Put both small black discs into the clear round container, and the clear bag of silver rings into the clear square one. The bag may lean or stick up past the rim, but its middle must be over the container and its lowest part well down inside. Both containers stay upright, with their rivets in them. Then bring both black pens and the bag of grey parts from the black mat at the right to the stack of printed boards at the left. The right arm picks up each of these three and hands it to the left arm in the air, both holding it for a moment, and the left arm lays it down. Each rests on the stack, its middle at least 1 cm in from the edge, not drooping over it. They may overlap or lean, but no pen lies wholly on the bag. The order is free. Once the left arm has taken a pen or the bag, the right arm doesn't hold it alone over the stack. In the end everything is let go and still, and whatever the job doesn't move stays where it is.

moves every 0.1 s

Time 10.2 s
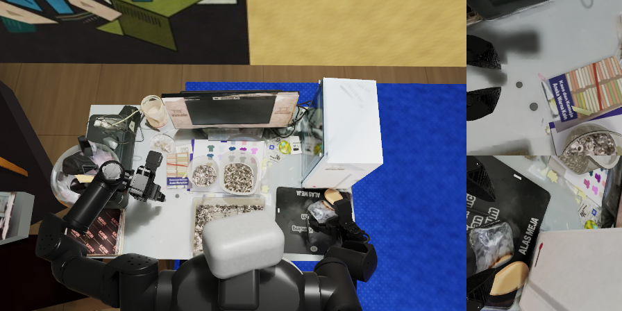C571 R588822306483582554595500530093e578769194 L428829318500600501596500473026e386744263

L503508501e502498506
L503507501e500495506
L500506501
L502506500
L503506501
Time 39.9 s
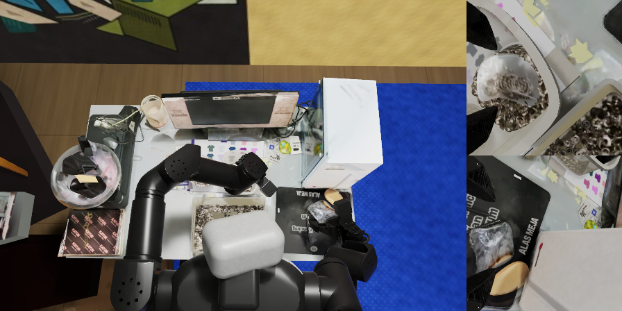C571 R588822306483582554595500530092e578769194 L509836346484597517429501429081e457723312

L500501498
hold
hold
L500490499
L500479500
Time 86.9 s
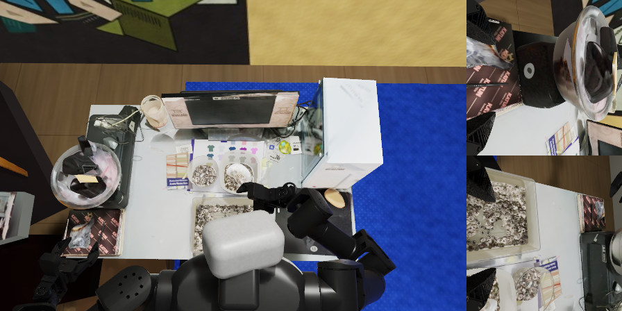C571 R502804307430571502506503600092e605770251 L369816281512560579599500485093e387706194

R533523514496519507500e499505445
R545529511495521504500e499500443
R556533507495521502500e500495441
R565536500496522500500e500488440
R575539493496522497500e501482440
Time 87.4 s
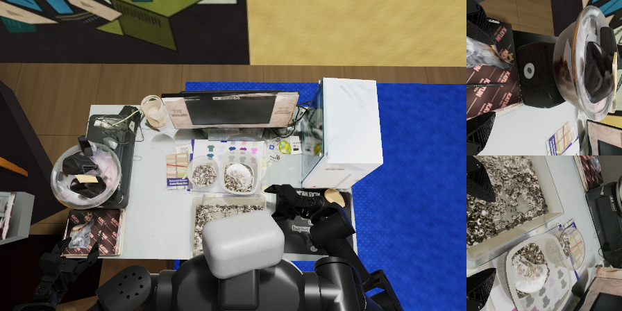C571 R529819313430567525542510590092e607768221 L369816281512560579599500485093e387706194

R580537483496521495500e501477443
R585535477496520493500e500473447
R585530471496517492500e500470452
R582524468496515491500e501468459
R576518468497513490500e501468465
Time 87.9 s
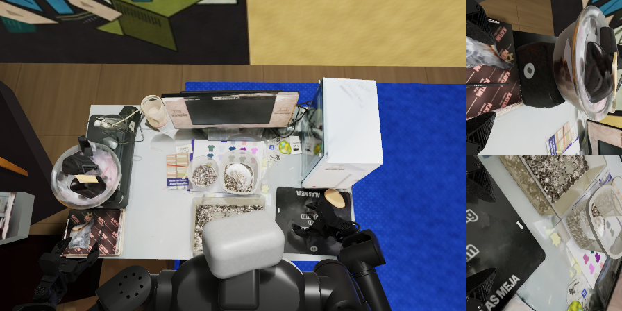C571 R569833303449576540568506573092e608754198 L369816281512560579599500485093e387706194

R566512469497511490500e500471471
R554508472498508492500e500475478
R540503479499506494500e500480484
R526502486499504496500e500488491
R511500494e499495496
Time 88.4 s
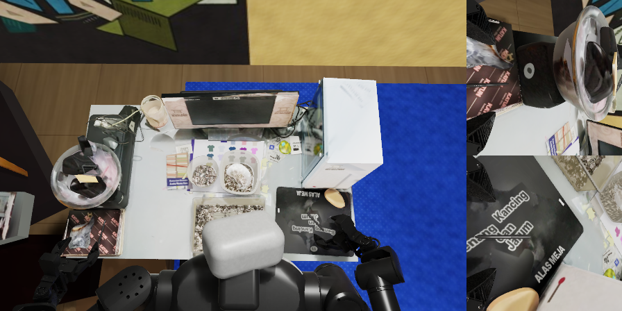C571 R589835294462582543575500566092e609744189 L369816281512560579599500485093e387706194

R503500499
hold
hold
hold
R501503500500500500460
R501507501500500500460
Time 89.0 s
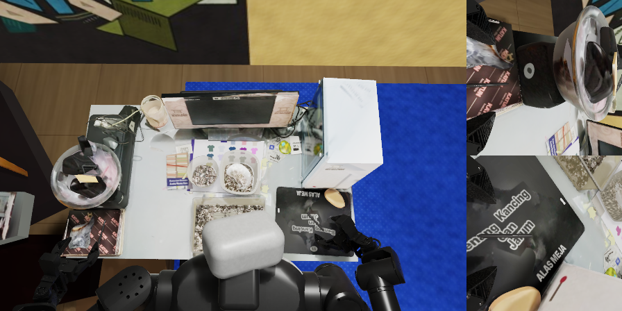C571 R590836293462582543576500566079e609745189 L369816281512560579599500485093e387706194

R501509501500500500460
R500508501500500500460
R500508501500500500467
R500508501500500500477
R501510501500500500489
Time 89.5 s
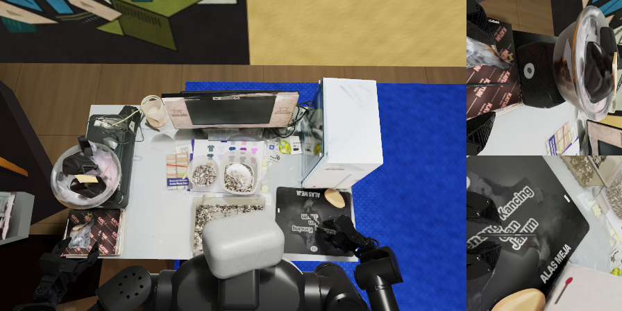C571 R590840294463582543576500565027e609746190 L369816281512560579599500485093e387706194

R500510501
R500511500
R499510500
R500507500
R500502501500500500475
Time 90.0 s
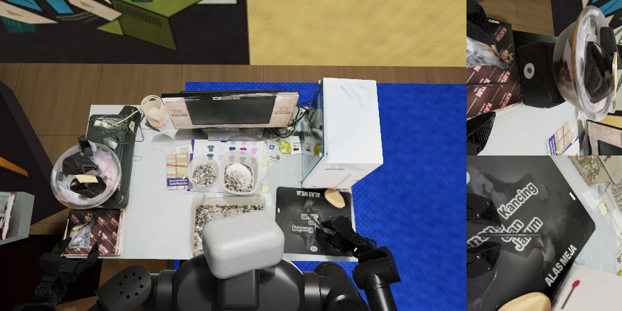C571 R590844294462582543576501565025e608748191 L369816281512560579599500485093e387706194

R500500501500499499475
R500500500500499499483
R499500500500500500493
R499500500500500500493
R499500500500500500493
R500494500
R500488500
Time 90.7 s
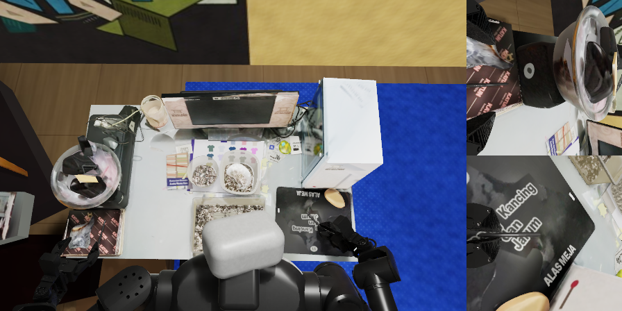C571 R590843294463582543576500565007e609748191 L369816281512560579599500485093e387706194

R501484500
R500488500
R501488500
R500486499
R501488500
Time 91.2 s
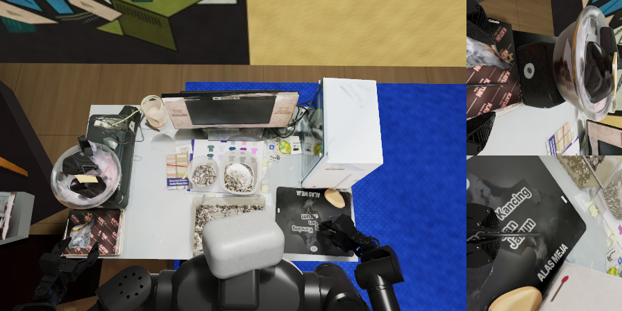C571 R590837294463582543576500565007e609745189 L369816281512560579599500485093e387706194

R501494500
R501498499
hold
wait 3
R496499502500500501493e500502501
R485498509501498503493e500507505
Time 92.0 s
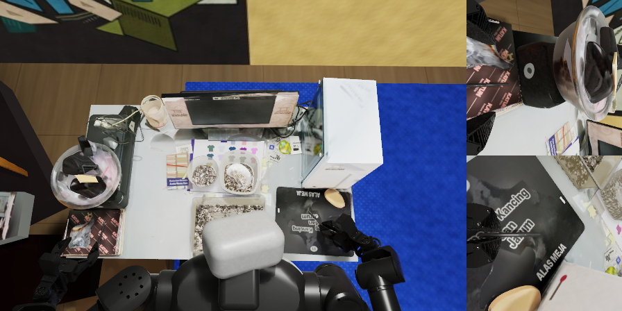C571 R589836294462582543575501566007e609746190 L369816281512560579599500485093e387706194

R470496518502496505493e501514511
R455493526503494507493e502520518
R441487532504491509493e503524525
R430481535505489510493e503527531
R423475536505486511493e503528537
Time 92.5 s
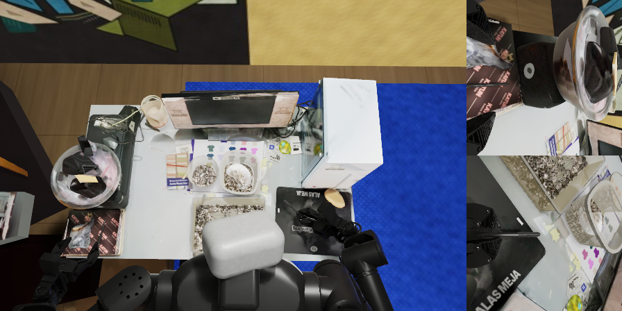C571 R567832305448575541568507573007e609754198 L369816281512560579599500485093e387706194

R418469533505484510493e503528543
R418465528506483509493e504525548
R418462520506480508493e504521551
R424462511505479505493e504517555
R431463504505479502493e504512556
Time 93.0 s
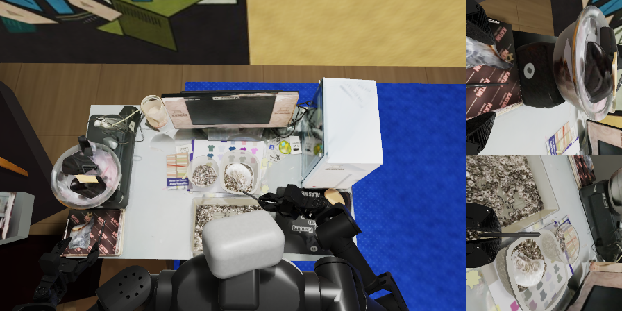C571 R523814314426563524538509592007e610766224 L369816281512560579599500485093e387706194

R438466495505479501493e504506556
R448471489504479499493e505501554
R460478484504480496493e505496552
R470483483504482494493e504492548
R479489481503484493493e504490543
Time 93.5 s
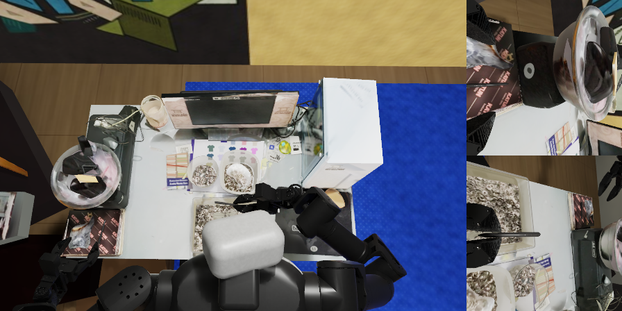C571 R502802307424565502506503600007e611766249 L369816281512560579599500485093e387706194

R487492483503486493493e504488538
R493496485502488493493e503488531
R498499488502491493493e502489525
R500500492502494495493e502491518
R501501496501496497493e502494511
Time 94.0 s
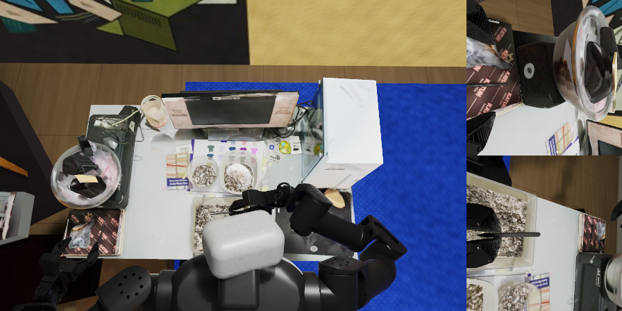C571 R499801300431572493490500599007e612761261 L369816281512560579599500485093e387706194

R501501499e501497506
R502501500
R502501500
R502502501
hold
hold
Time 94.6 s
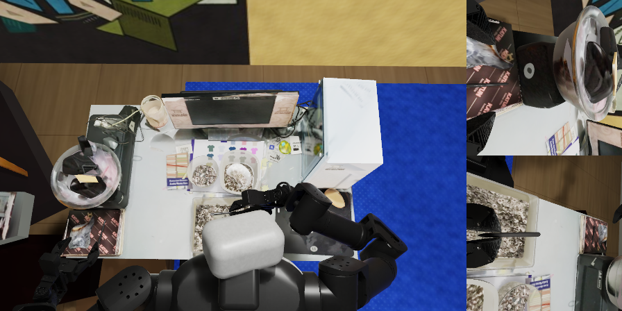C571 R500801300432573492489500599007e612761262 L369816281512560579599500485093e387705194

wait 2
L510497502499504501500
L521494503498508502500
L529491505498511502492
L533490505497513503492
L535490506497514503489
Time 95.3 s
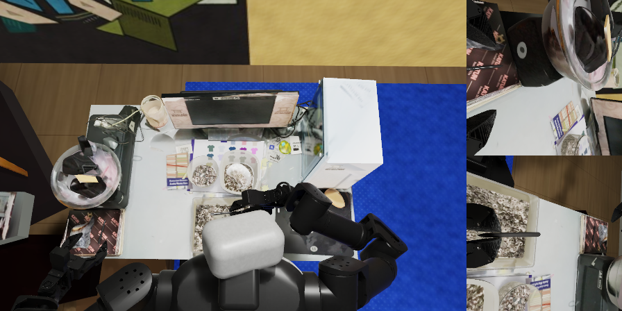C571 R500801300432573492489500599007e612760262 L381813282522564573595503469087e387699196

L535489507498514503492
L534489506498514503491
L534489506497513503493
L534489505497513503491
L535488506498514503494
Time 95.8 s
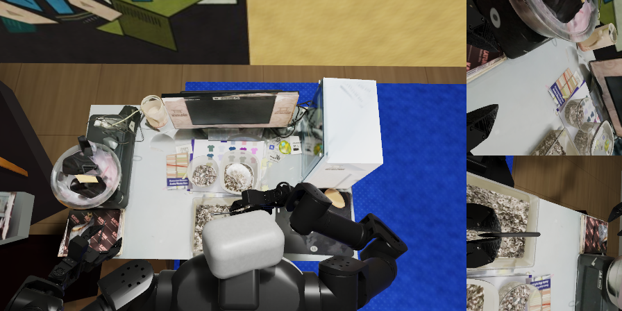C571 R500801300432573492489500599007e612760262 L398808285535569563584506447074e386692200

L535489506498514502491
L535489506498514502494
L535489505497514503491
L536488505497514503494
L536488506498514503491
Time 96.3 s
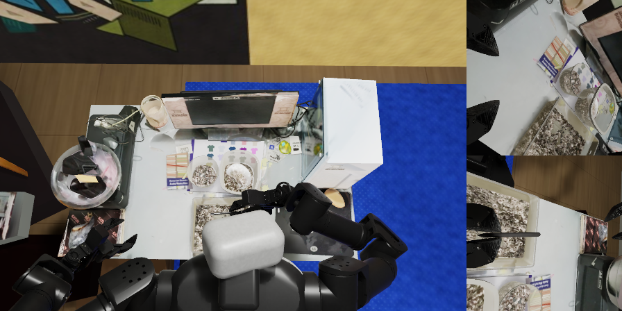C571 R500801300432573492489500599007e612760262 L414803288545574549569506428064e386687204

L535489505498514503493
L536489505498514502491
L537488506498514502493
L536488506498514503491
L537488506498515503494
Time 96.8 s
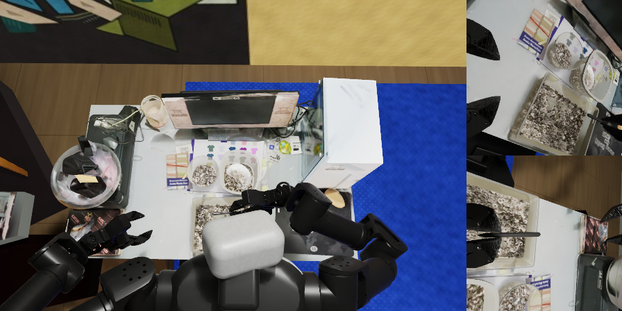C571 R500801300432573492489500599007e612760262 L431799290551579534550505414052e383686209

L537488505498515502491
L537488505498514502494
L537488506498514503491
L538488507498515502493
L538488507498515502491
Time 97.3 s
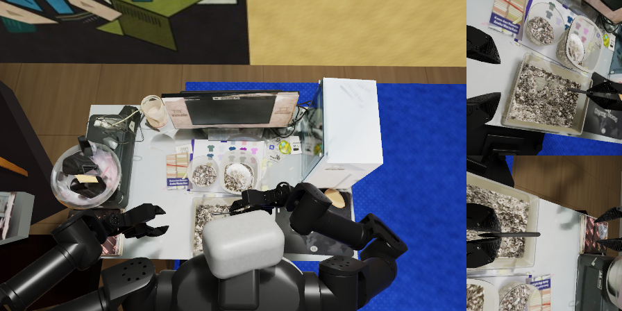C571 R500801300432573492489500599007e612760262 L448794292553583516528501404041e378692220

L537489507499514502494
L539491506500511501494
L539494505500509501500
L539497505500507501500
L540498505500505500500
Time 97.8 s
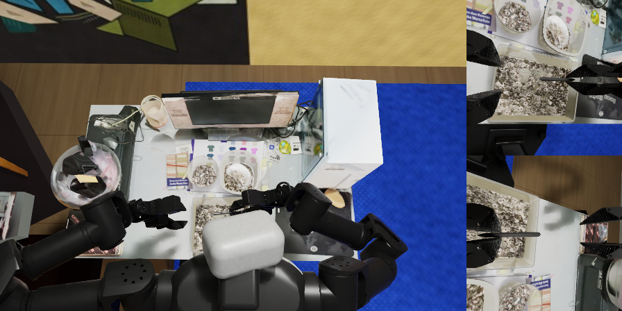C571 R500801300432573492489500599007e612760262 L465792295551586507514499401034e374706241

L540501504501504499500
L539503504
L536505502
L532504503
L523503502
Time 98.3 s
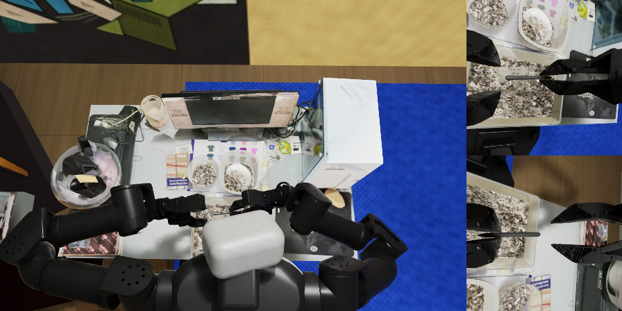C571 R500801300432573492489500599007e612760262 L481795297552585506511500401034e378719262

L518505503
L514508503
L513508500
L510507499
L508506499
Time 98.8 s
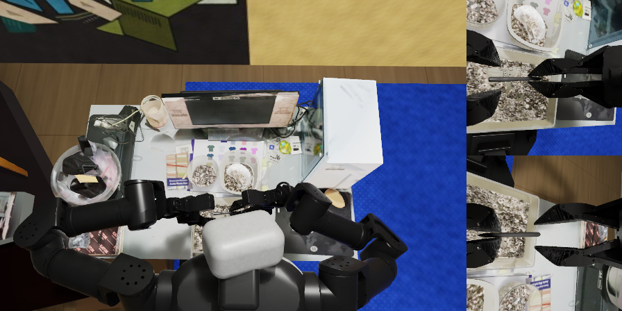C571 R500801300432573492489500599007e612760262 L487798298552585506511501401034e382725269

L506505500
L505505499
L505504500
L504504499
L504504500
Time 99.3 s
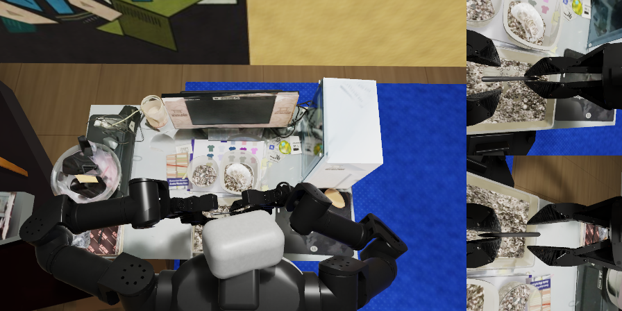C571 R500801300432573492489500599007e612760262 L490799298552585506511500401034e383727272

L504504500
L503503500499500500466
L501501500499500500466
L500501500499500500475
L500501500500500500493
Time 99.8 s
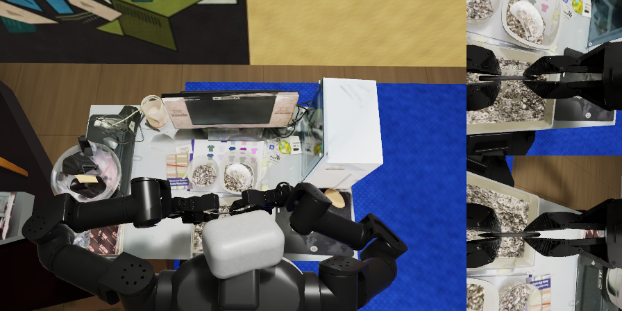C571 R500801300432573492489500599007e612760262 L490800298552585506511500401008e384728273

L500500500500500500493
L500500500500500500493
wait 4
R500500499500500500517
R500500499500500500517
R500500499500500500515
R500500500500500500507
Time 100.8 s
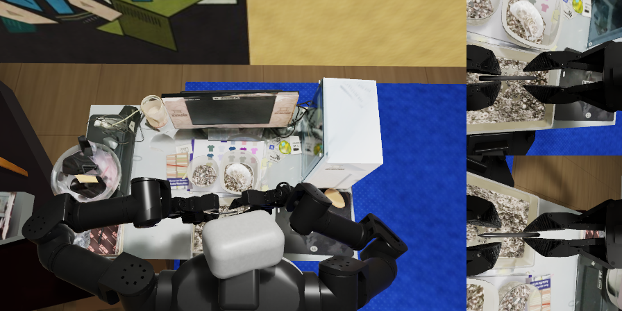C571 R500801300432573492489500599022e612760262 L490800298552585506511500401008e384727272

hold
hold
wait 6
L489502499
L477503498
L468505495
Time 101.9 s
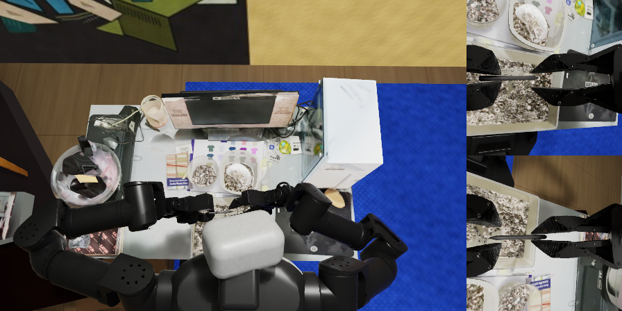C571 R500801300432573492489500599023e612760262 L485801299553585506511501401008e380724266

L466506494499498501493
L464508493499495500493
L465508491500493500493
L464509490499490500493
L466509490500488499493
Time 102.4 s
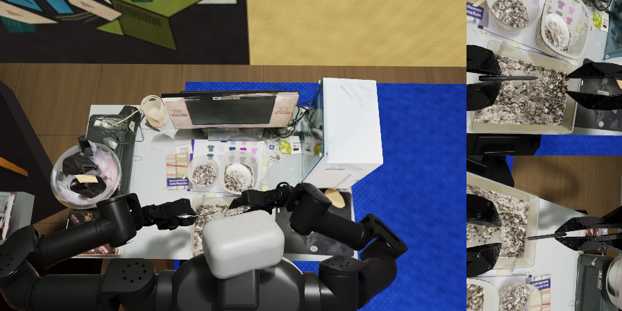C571 R500801300432573492489500599023e612760262 L468803296552584513522502403008e374711245

L464510491500486499493
L464511488499485499493
L464511490499485500493
L464511490500486500493
L464510491500486499493
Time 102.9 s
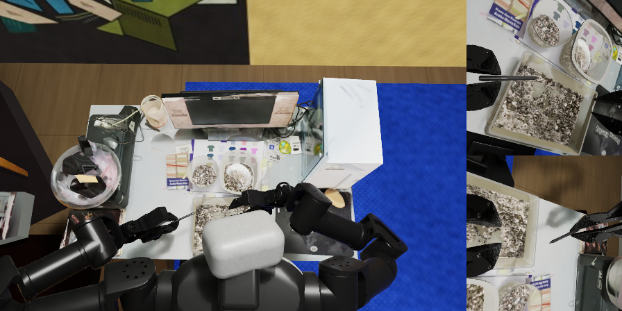C571 R500801300432573492489500599023e612760262 L452807293549582528545503411008e375698228

L463511490499485499493
L463511491500485499493
L464511490500486499493
L464511490500485500493e506486488
L464511491500485500493e505488491
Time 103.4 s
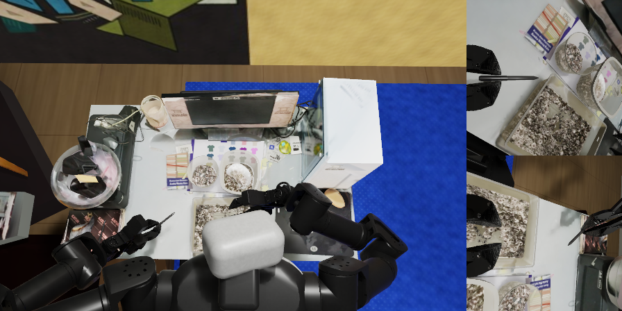C571 R500801300432573492489500599023e612760262 L435811290542581541567503425008e378690218

L465511489499486499493
L464511490500486499493
L464510491500485499493
L465510491500485499493
L465509492500486499493
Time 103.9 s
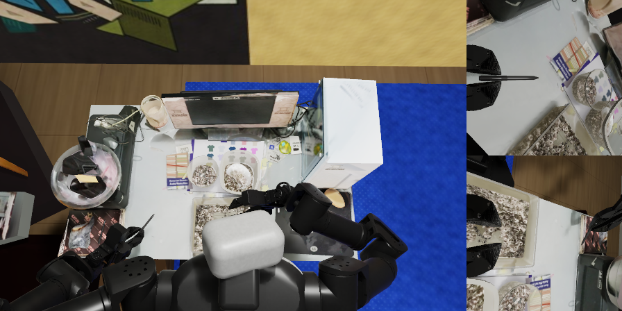C571 R500801300432573492489500599023e612760262 L418816286532579552583502444008e380688214

L465510492500486499493
L464510492501486499493
L465510491501486499493
L465510491500486499493
L466509492501486499493
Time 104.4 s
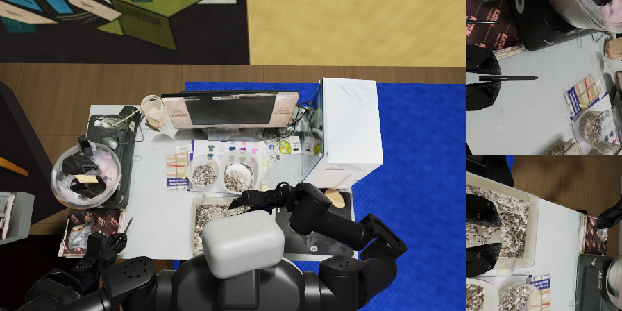C571 R500801300432573492489500599023e612760262 L400820282520578560594501467008e381691211

L466510493501486499493
L467512493500486499493
L471517497500490499493
L474521500501493499493e495521502
L479526503500497499493e493526507
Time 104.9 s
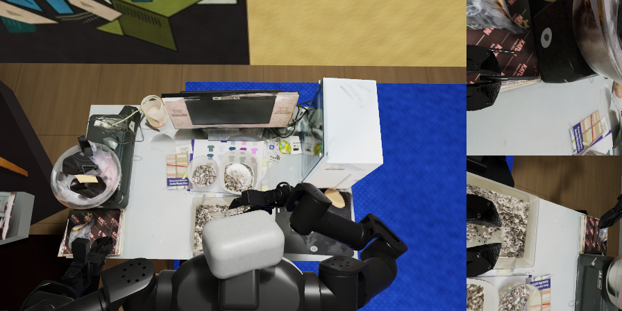C571 R500801300432573492489500599023e612760262 L385828280510577563599500485008e379697211

L482529505
L488525506
L492521504
L498515501
L501512500
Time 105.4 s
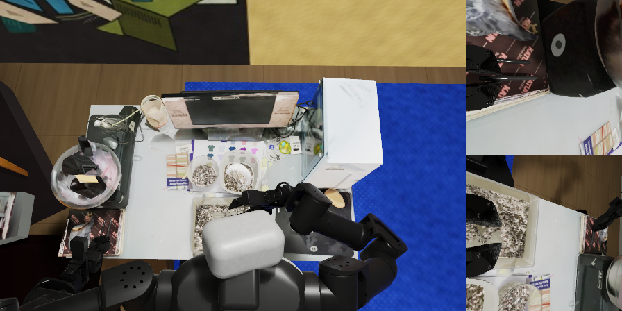C571 R500801300432573492489500599023e612760262 L380838282510577563599500485008e376707217

L501507499500500500515
L500503500500500500515
L500500500500500500513
L501500500500500500506
hold
